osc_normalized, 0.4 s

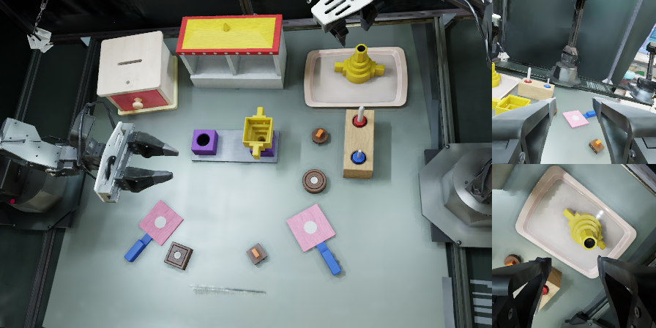R 276 -237 161, 0 -1 -100, 58 -81 1, 46. L -8 80 210, -1 -100 0, -97 1 26, 41. Camera -241 -192 854, 33 20 -92, 7 -98 -18

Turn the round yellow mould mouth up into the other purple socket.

[0.020, -0.025, -0.166, 0.006, 0.001, 0.014, -0.44, 0.000, 0.000, 0.000, 0.000, 0.000, 0.000, -0.28]
